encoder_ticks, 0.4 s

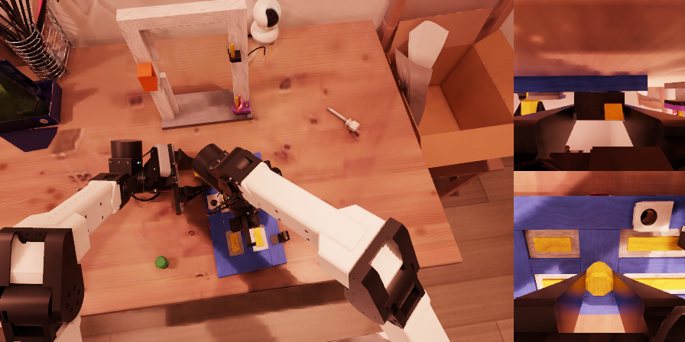R joints 40 136 117 -71 1 127, 360 -6 45, 1 1 -100, 100 5 1, 26. L joints -10 137 89 -7 66 54, 467 59 38, 6 -94 -34, 100 6 1, 50. Camera 152 -4 752, 40 -7 -91, -16 -99 0
2504,3590,3383,1241,2061,3492,26,1935,3603,3062,1966,2802,2666,50

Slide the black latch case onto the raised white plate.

2502,3600,3385,1237,2058,3490,0,1932,3592,3037,1977,2799,2659,7
